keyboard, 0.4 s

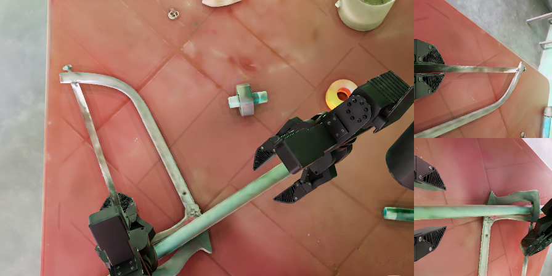R 100 874 157, -46 84 -28, -53 -1 85, 55. L -153 928 122, -27 67 69, 93 0 37, 14. Camera 971, 0 97 25, 100 0 0

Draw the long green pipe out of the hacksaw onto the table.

R> a19 f36 s12 x4 L> x14
